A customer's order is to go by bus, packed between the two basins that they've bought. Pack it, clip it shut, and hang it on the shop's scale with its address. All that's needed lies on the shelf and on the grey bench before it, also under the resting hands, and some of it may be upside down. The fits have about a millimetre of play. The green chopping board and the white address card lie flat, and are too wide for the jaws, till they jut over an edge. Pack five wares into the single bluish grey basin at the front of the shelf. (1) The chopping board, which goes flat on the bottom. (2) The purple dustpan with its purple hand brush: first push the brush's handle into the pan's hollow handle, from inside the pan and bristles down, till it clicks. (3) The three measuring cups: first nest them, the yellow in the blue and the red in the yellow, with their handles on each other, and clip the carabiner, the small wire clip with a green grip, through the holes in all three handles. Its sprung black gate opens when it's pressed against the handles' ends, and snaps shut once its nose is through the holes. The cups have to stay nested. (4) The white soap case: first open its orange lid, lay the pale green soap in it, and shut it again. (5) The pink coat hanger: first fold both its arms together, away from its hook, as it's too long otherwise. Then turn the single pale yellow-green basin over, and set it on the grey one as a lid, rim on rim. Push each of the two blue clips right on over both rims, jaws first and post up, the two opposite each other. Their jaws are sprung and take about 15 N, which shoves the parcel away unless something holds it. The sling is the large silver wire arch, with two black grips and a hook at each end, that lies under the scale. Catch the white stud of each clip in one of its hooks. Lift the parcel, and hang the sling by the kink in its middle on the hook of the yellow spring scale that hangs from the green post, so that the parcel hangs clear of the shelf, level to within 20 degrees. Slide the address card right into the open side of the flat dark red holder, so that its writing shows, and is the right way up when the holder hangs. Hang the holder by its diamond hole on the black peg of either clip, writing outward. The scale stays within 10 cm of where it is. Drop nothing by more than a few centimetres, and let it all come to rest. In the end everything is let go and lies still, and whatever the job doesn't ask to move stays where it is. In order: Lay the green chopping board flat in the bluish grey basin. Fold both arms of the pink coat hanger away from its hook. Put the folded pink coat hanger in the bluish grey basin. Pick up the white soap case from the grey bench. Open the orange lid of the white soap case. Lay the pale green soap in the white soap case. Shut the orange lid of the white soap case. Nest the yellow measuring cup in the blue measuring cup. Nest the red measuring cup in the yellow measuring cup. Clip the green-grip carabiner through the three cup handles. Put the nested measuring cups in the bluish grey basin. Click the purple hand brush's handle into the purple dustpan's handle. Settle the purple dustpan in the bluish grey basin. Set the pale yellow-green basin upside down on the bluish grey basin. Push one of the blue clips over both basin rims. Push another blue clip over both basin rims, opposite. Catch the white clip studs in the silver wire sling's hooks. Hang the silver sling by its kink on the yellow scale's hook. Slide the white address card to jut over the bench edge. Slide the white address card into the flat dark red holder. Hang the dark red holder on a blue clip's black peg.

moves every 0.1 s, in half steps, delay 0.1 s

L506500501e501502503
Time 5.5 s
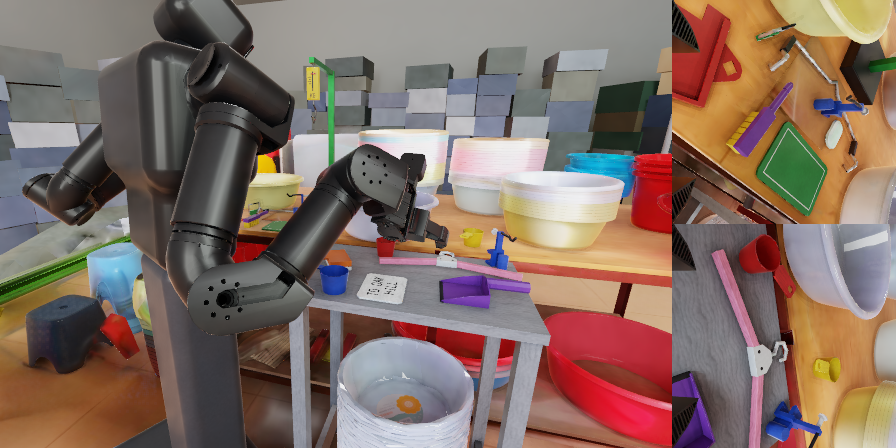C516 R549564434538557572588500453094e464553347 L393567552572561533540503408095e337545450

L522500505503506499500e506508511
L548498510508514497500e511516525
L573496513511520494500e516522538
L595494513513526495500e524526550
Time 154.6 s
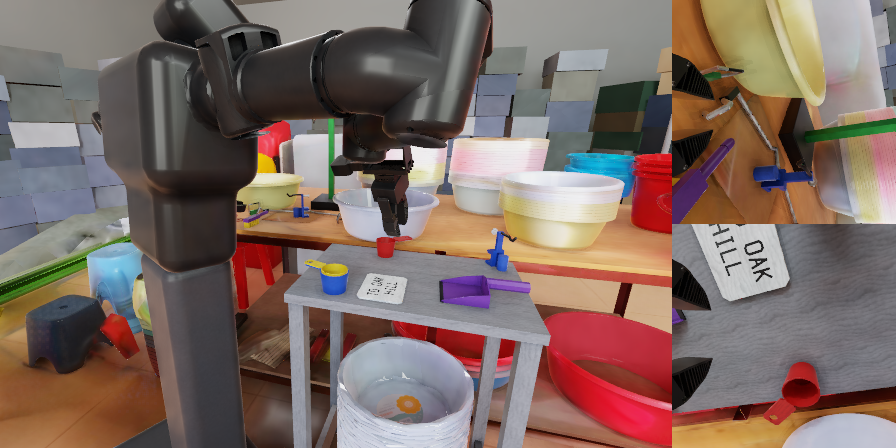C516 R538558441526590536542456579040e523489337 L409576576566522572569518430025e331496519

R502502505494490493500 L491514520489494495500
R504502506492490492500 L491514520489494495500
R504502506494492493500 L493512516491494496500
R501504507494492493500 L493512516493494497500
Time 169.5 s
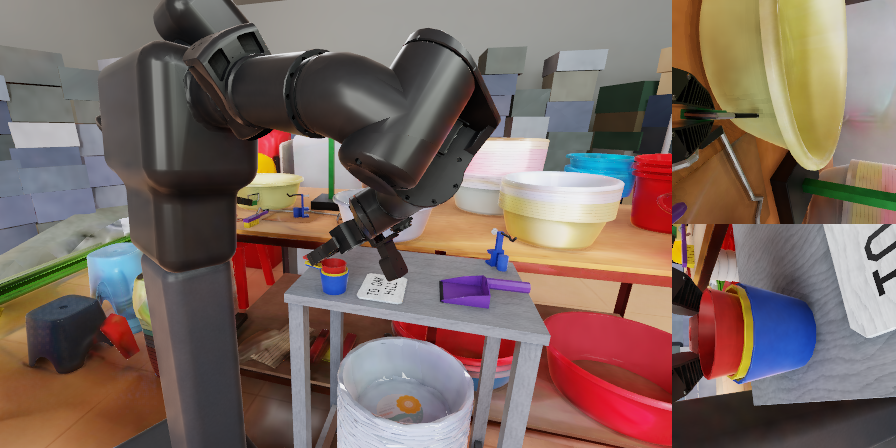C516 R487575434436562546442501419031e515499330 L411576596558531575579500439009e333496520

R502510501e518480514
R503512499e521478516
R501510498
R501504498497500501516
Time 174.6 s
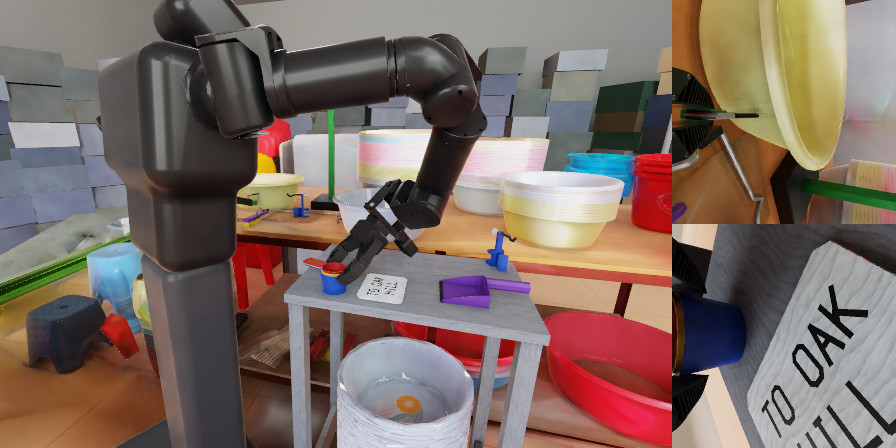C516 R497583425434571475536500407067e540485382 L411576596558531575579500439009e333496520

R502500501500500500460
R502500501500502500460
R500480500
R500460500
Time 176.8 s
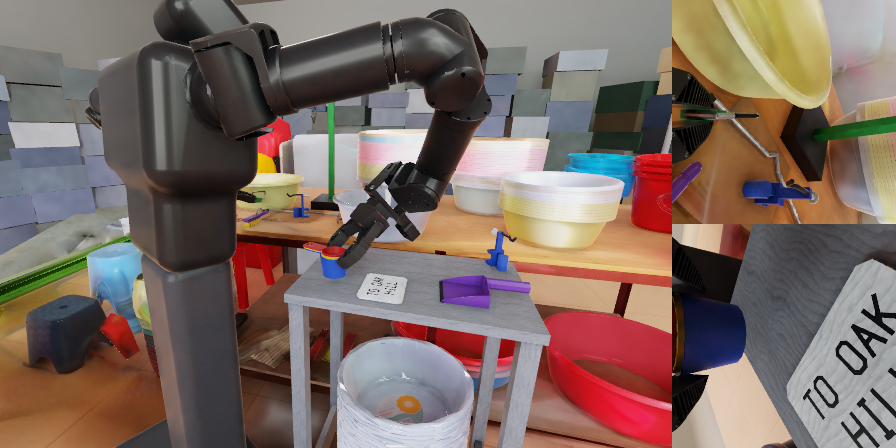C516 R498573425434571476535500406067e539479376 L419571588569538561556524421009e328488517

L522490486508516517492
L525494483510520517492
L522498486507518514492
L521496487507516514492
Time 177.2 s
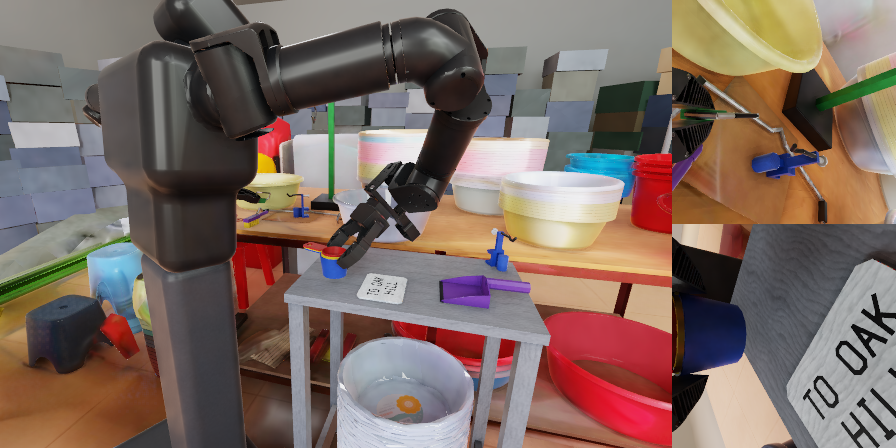C516 R498573425434571476535500406067e539479376 L423570584572543554542535416009e328486516

L523498482507518518492
L522496484508516517492
L522494486509516515492
L521496481508518517492
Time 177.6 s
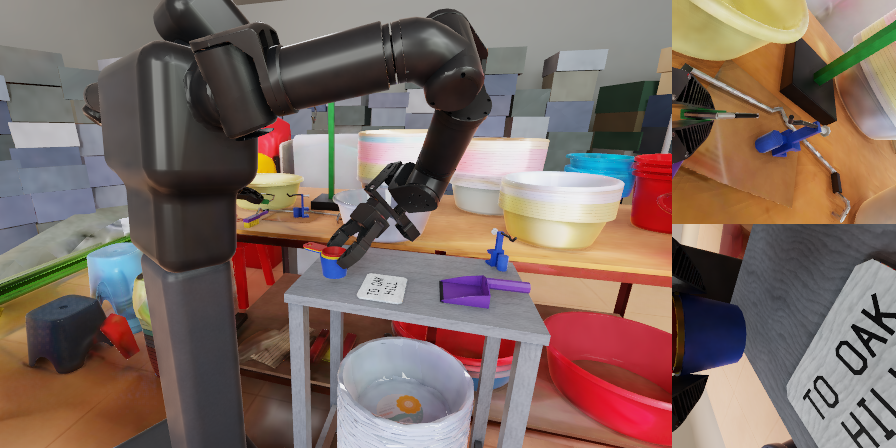C516 R498573425434571476535500406067e539479376 L427571581572550548526544414009e328485516

L521496483506518516492
L521496483506518516492
L521496483508518517492
L521494483508516517492
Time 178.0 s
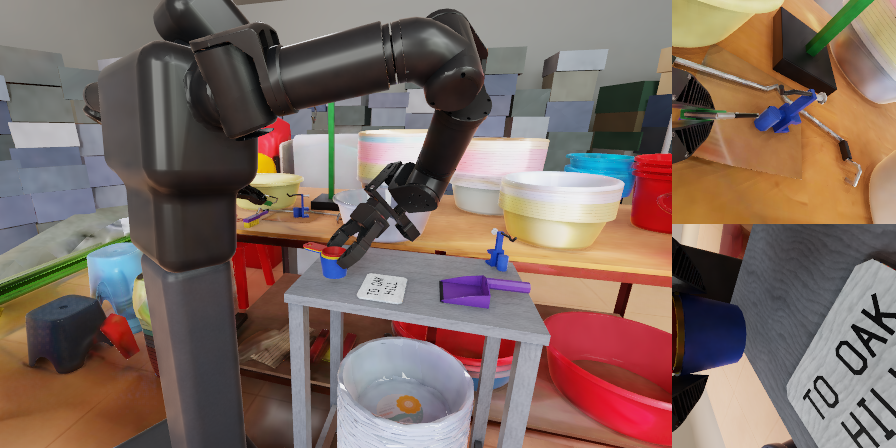C516 R498573425434571476535500406067e539479376 L431571577571557541508551414009e328484516

L522494484508516517492
L525494478508520517492
L524494480507518514492
L523494482506518516492
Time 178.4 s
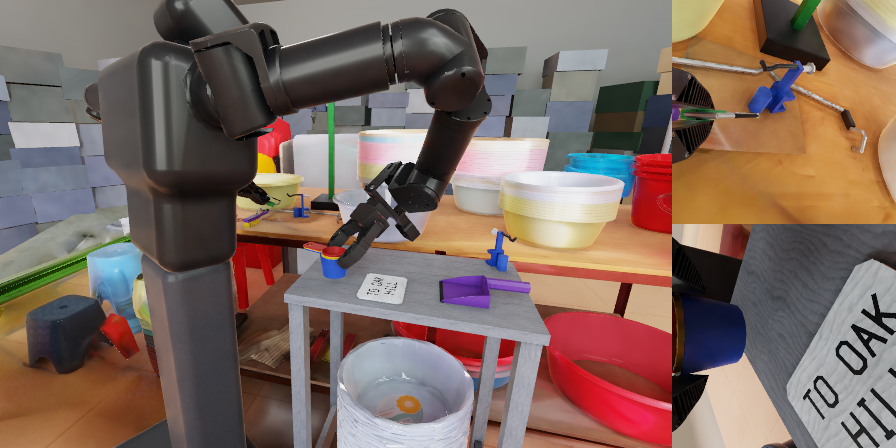C516 R498573425434571476535500406067e539479376 L434570573568564536491556418009e329484517

L525496478507520518492
L526494481507518514492
L524494480507518514492
L524494480508518517492
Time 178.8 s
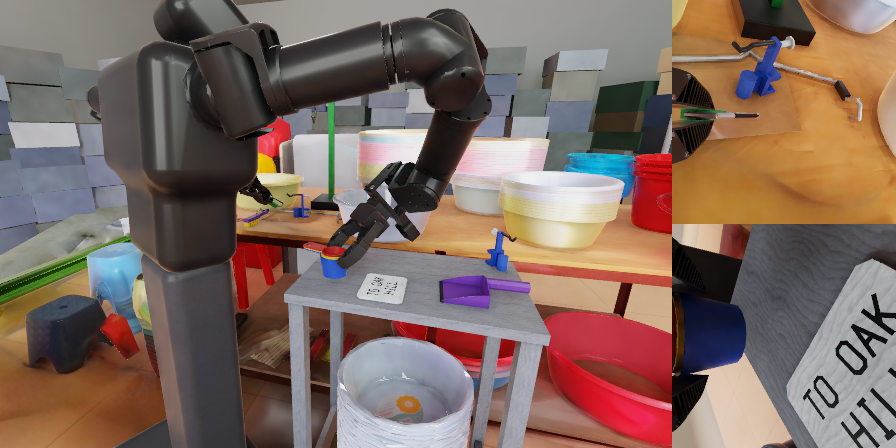C516 R498573425434571476535500406067e539479376 L438570569564571530472558423009e330485518

L524494480507516514492
L524494480507518514492
L522496479505520518492
L524494480506518516492
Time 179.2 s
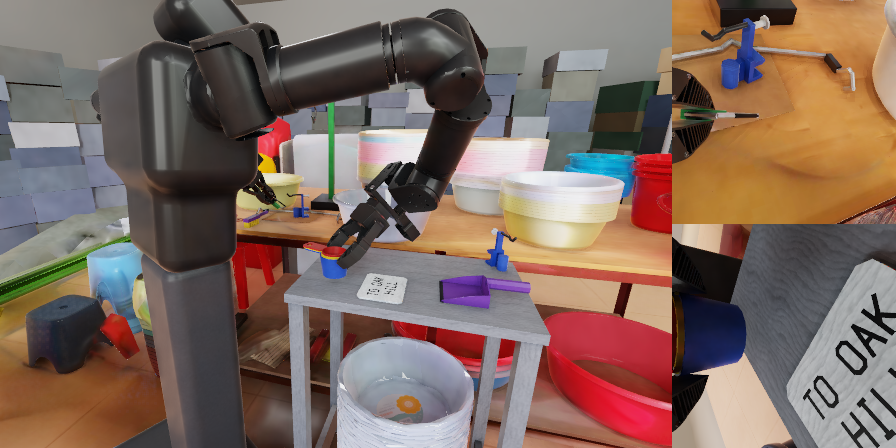C516 R498573425434571476535500406067e539479376 L442570565558578526455556431009e333487521

L524492480507518514492
L524494476506520516492
L522494479507518514492
L524494480507516514492
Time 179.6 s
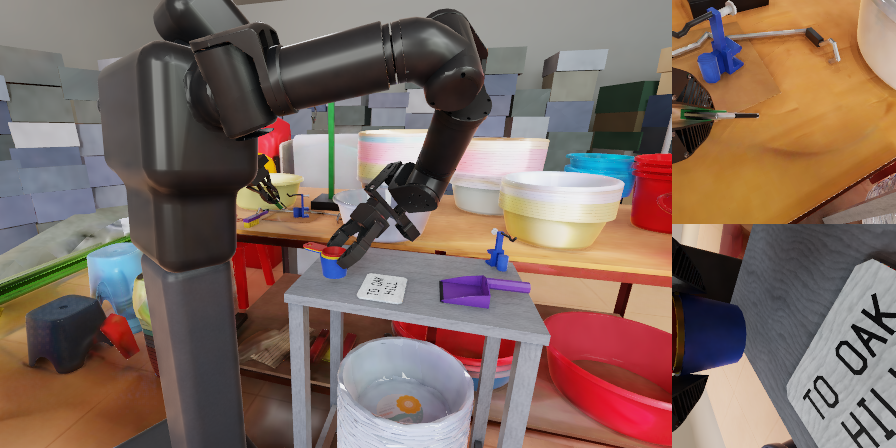C516 R498573425434571476535500406067e539479376 L445569561551583523440554441009e336490524

L522494479508518517492
L523492477507518514492
L522494479506518516492
L523494477508520517492
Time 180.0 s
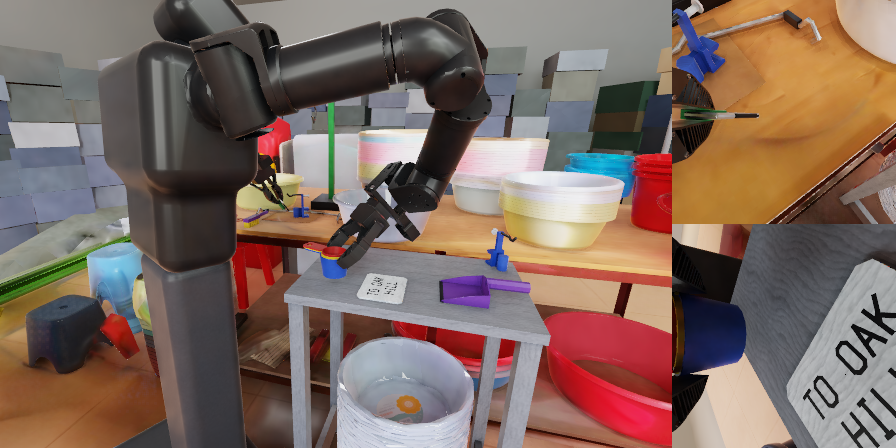C516 R498573425434571476535500406067e539479376 L449568557543588521426547452009e341494527

L524494480507518514492
L521494477506518516492
L521494477506518516492
L520496478506518516492
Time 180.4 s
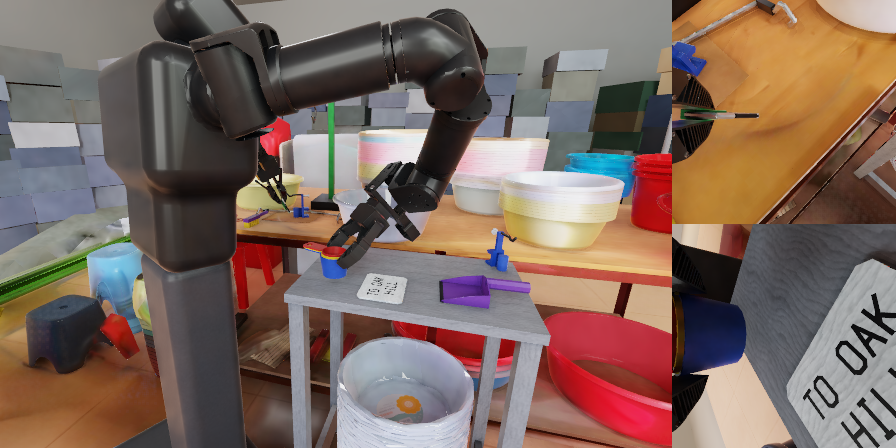C516 R498573425434571476535500406067e539479376 L452567553534591521415540465009e347498530

L520496480506518516492
L522496479508518517492
L520496478508516517492
L520496478506516516492
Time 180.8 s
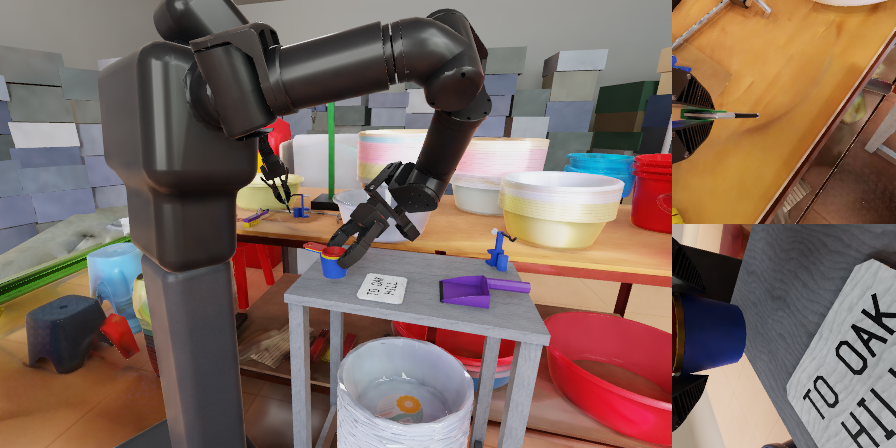C516 R498573425434571476535500406067e539479376 L456566549525594523407530478009e354502533

L519496482505516513492
L516496483506514511492
L513498486506512511492
L513498486504512511492
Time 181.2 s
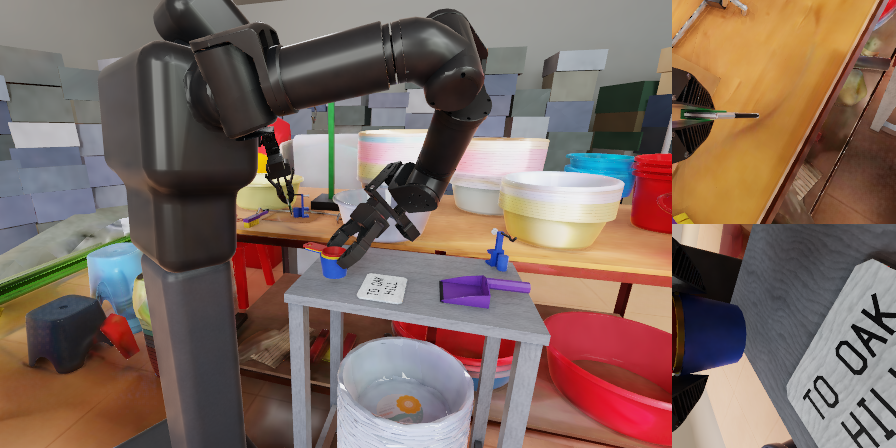C516 R498573425434571475535500406067e539479376 L459565545518595525403522489009e361504535

L512498488504510511492
L511498490505508509492
L511500490503508508492
L509500491503508508492
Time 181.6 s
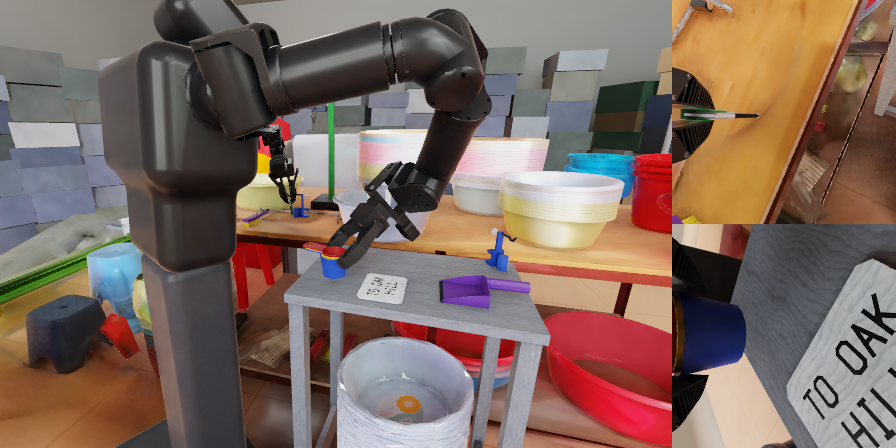C516 R498573425434571475535500406067e539479376 L460564543514595526401515496009e366505537

L508498492504508506492
L505500493502506505492
L505500493502504505492
L507500494502504505492
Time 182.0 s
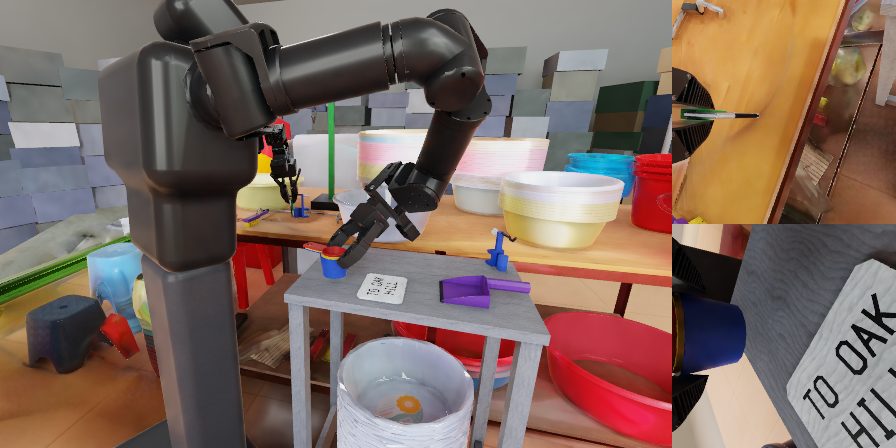C516 R498573425434571475535500406067e539479376 L461564542511595528401511500009e369504537

L508500492502506505492e517486505
L505498493502506505492e516482507
L507498494504506506492
L507500494502506505492
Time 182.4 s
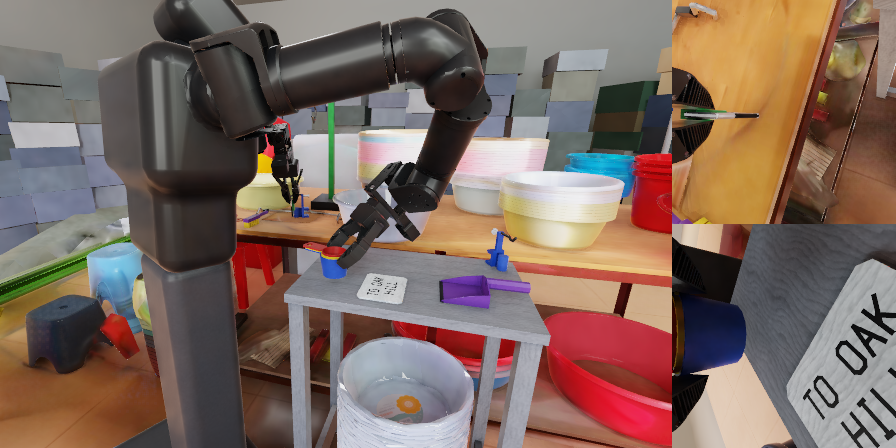C516 R498573425434571475535500406067e539479376 L462564541508595530400507504009e372503538

L505500493502506505492
L504498495502504505492
L506500492502504505492
L505500493502506505492e517480505
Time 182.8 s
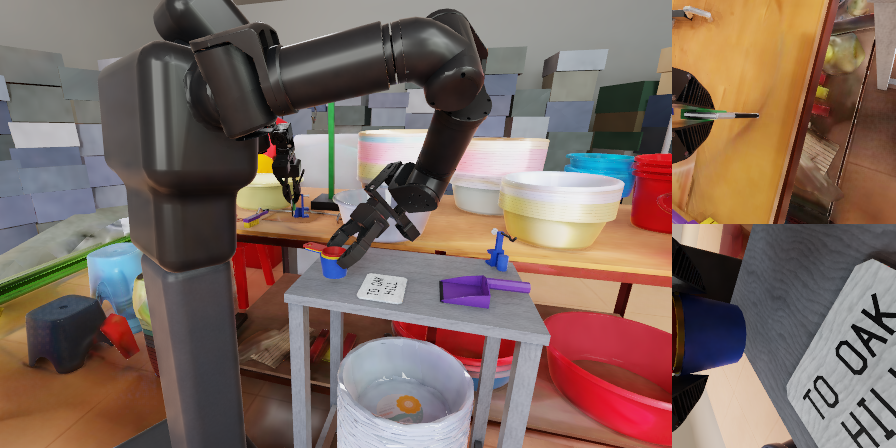C516 R498573425434571475535500406067e539479376 L463563540506595531400504507009e375502539

L505500493502506505492e516476507
L504496500
hold
hold
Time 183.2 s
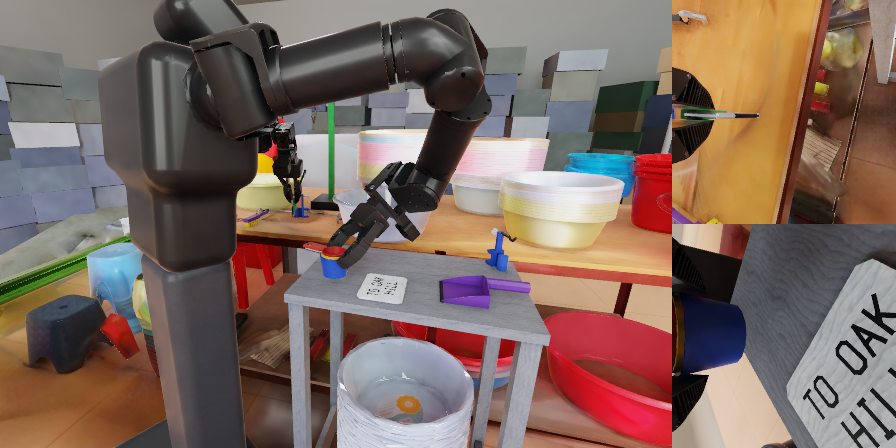C516 R498573425434571475535500406067e539479377 L464563539505595532401502510009e377500539

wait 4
R487502529500510500490
R475502557500518500490
R466500566501520503490
R467500564499522502490
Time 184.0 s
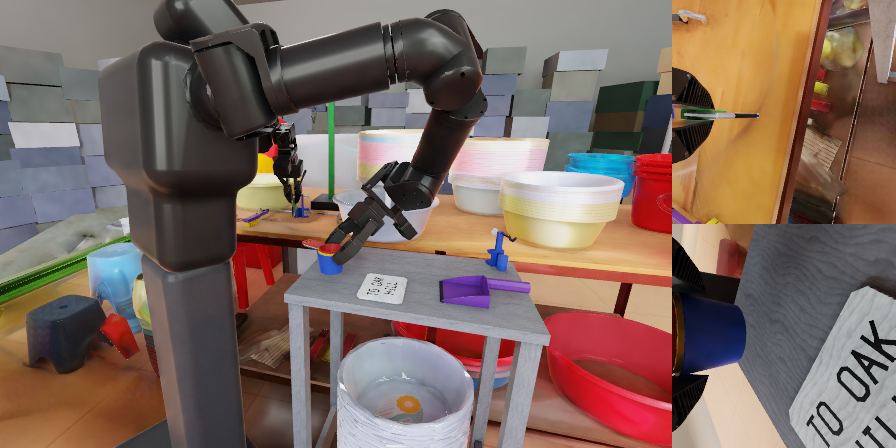C516 R494573434431571483524500403067e539479380 L464563539504595531400501510009e377500539

R467502564500520500490
R465500563500520500490
R465500563499522502490
R465500563501520503490
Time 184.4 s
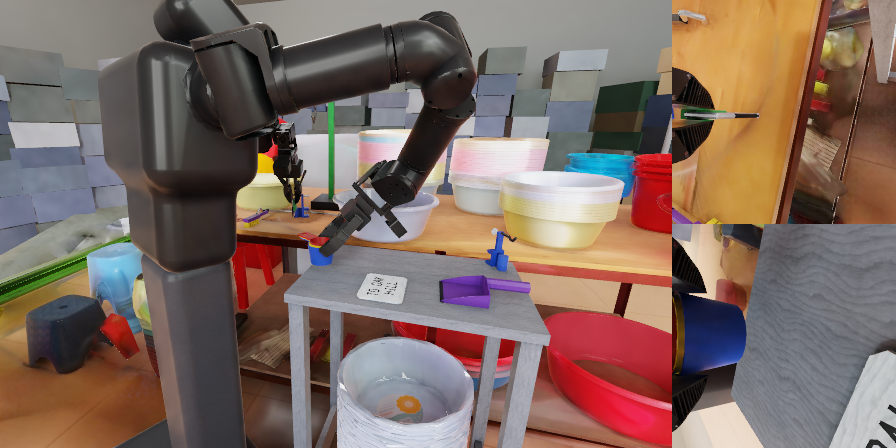C516 R488573448429571495507500400067e539478386 L464563539504595531400501510009e377500539

R465502563502520501490
R465500563500522500490
R465500563499520502490
R465500563500520500490
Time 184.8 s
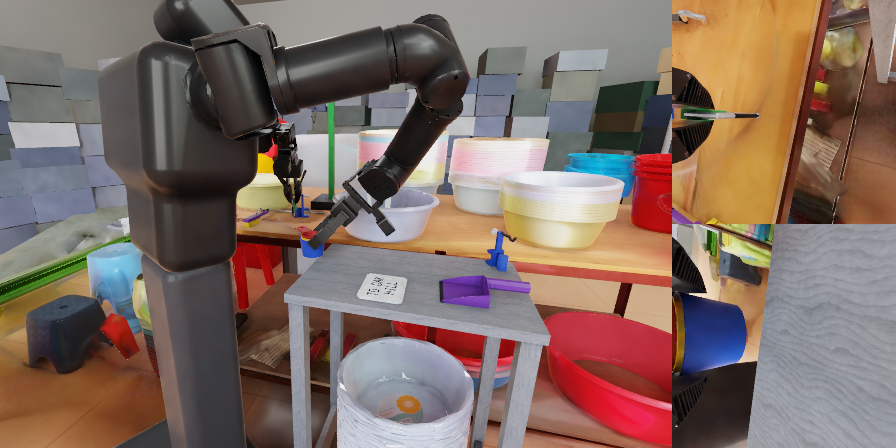C516 R481574462429570507491500400067e539477393 L464563539504595531400501510009e377500539

R465500563500522500490
R463498564500522500490
R465500563500522500490
R464498563501520503490
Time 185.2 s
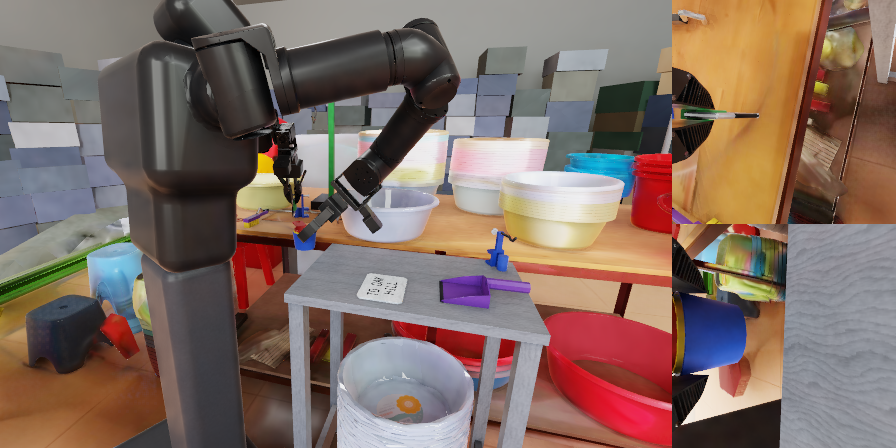C516 R475574475432571519473500404067e537477400 L464563539504595531400501510009e377500539

R464498563501522503490
R465498563500522500490
R465498563500522500490
R463496564500522500490
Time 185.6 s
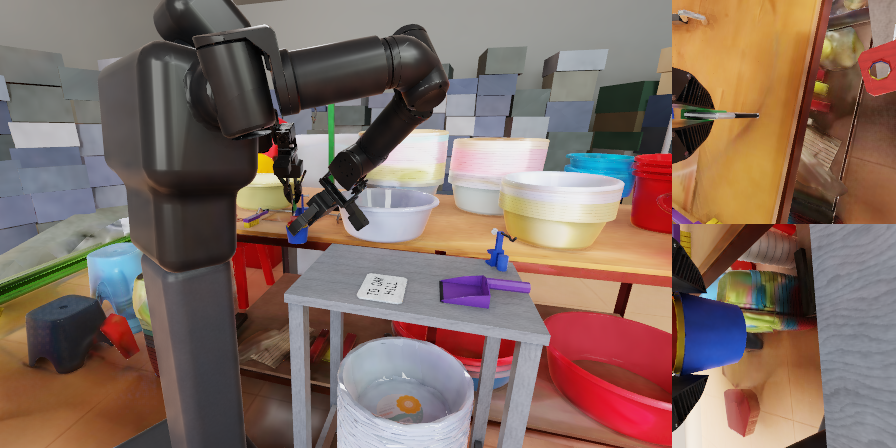C516 R468573489436571530457500410067e535478408 L464563539504595531400501510009e377500539

R468498558500520500490
R479498539503512499490
R484498530500510500490
R484498532500512500490
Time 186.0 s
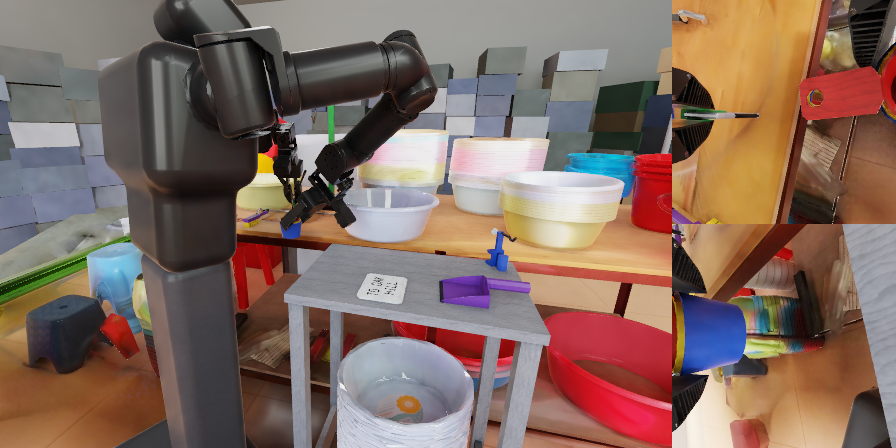C516 R464573498440571537447500415067e533478415 L464563539504595531400501510009e377500539

R482496531502510501490
R486498522500508500490
R489500519500508500490
R490498517
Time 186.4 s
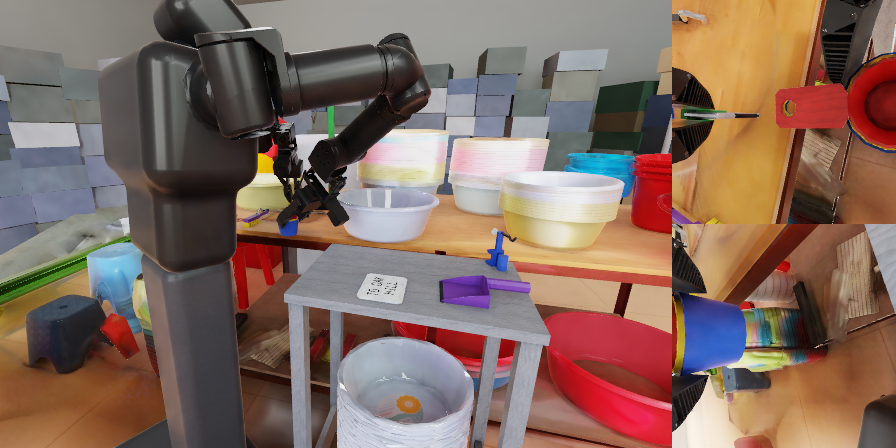C516 R461573503443571542441500419067e531479418 L464563539504595531400501510009e377500539

R492500514500504500490
R494498515
R493498512500504500490
R494500513502506501490e498512504
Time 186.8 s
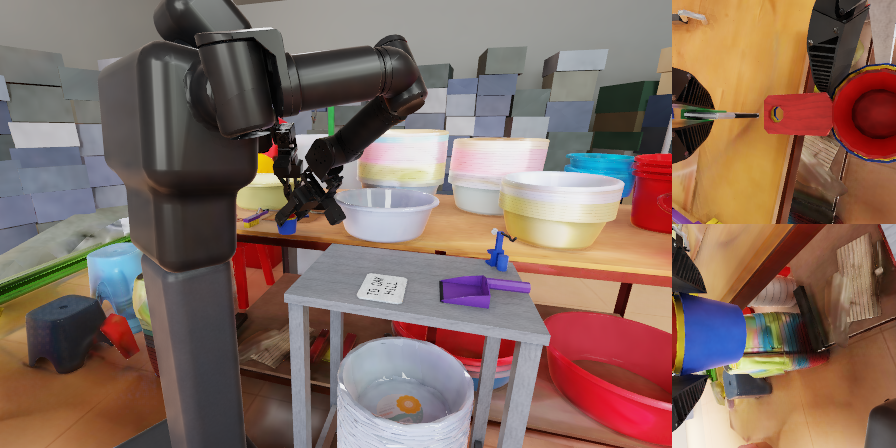C516 R460573505445571543439500421067e530479420 L464563539504595531400501510009e377500539

R493500510e501514503
R495500507
R498498505
hold
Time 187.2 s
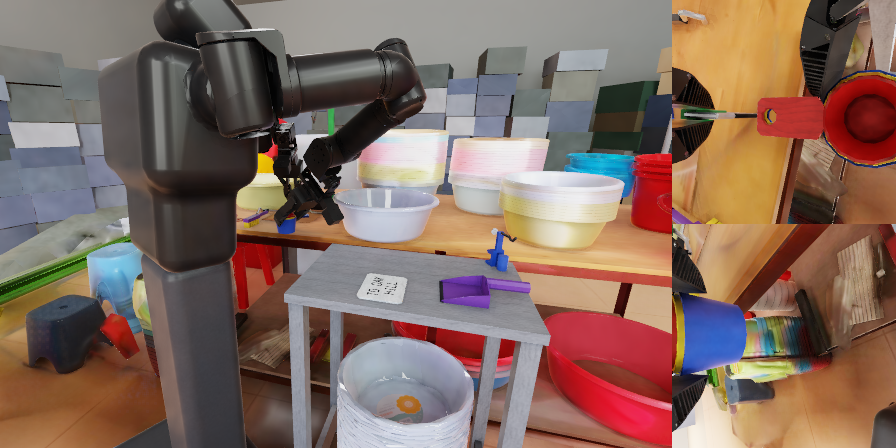C516 R459573506445571544438501422067e530480420 L464563539504595531400501510009e377500539

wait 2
L499500493
L499500488499498502492
L500500485
L500500485501500503492
